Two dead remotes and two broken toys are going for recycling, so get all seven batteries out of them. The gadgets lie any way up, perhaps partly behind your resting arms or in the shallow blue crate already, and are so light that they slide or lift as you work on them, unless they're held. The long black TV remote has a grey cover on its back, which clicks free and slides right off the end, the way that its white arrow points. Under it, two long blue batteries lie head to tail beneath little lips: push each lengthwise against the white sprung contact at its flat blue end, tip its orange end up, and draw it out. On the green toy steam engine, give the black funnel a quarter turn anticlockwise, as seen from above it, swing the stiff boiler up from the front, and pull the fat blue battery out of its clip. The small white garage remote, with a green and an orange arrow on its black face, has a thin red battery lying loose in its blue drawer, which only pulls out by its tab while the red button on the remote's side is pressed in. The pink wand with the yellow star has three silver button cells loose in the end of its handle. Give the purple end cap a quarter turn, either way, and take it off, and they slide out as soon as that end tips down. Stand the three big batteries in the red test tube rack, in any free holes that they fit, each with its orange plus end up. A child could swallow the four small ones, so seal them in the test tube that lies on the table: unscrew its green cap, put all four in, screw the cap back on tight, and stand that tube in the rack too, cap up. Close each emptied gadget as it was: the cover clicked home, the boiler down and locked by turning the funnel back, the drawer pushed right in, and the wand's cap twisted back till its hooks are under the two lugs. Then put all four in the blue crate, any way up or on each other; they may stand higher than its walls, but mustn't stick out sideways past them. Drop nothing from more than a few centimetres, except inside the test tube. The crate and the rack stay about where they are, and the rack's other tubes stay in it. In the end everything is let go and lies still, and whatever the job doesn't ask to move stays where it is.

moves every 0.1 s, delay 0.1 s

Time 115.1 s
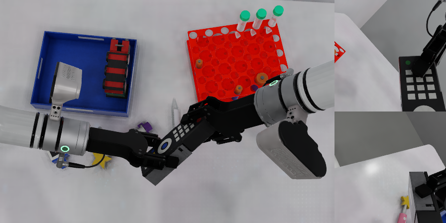C574 R514674292434575496433444549043e576570264 L505680282594531489516426435051e422611263

R522475502
R515483502 L496502506501498502490
R504494501 L492504511501495504490
L480510526503489510490
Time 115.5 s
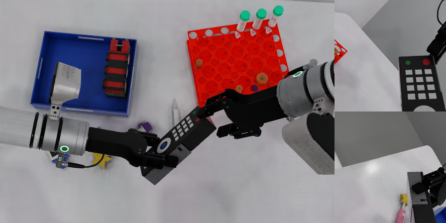C574 R519668292434575496433444549043e578566262 L503681284594533492520426435051e421608263

L471514537504485515490
L463517546504482519490
L461518547503480520490
L459520546503479521490
